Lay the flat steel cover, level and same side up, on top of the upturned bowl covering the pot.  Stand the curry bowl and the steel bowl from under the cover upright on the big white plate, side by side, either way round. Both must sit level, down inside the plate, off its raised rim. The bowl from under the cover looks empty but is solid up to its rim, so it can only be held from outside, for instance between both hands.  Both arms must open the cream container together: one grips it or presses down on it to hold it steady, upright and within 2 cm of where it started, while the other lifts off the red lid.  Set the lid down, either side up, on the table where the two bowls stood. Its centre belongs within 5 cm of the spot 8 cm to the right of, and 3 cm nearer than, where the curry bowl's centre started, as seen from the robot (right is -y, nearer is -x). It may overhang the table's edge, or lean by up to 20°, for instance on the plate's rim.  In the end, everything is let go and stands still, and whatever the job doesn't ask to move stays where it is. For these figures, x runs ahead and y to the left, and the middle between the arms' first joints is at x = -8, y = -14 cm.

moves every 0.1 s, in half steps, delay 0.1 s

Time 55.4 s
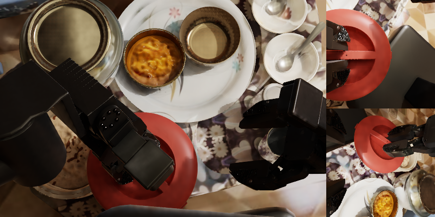C577 R530692278434575505527517595064e621633213 L496704270525594477433500426018e410629239

R507492505 L601546469498482500490
R498496500 L565572479498490500490
R498496500 L537590484
R498496500 L512592492
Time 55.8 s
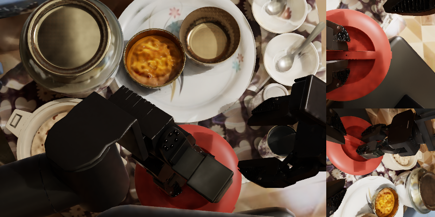C577 R531692278435575506527516595064e622632212 L511714267528594479439501421018e421638239

R498496502 L508582491
R498496502 L503568492
R498494502 L499556492
R498496502 L499544494
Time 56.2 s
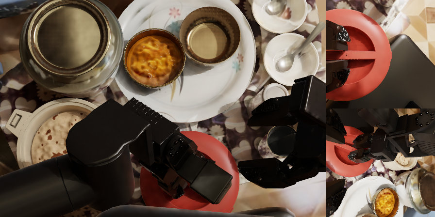C577 R531692278435575506527517595064e622632212 L512728266528594479439501421018e425641238

R498496502 L499536494
R498496502 L501522494500500502517
R498496502 L501510492500500502517
R498496502 L501504494500500500515
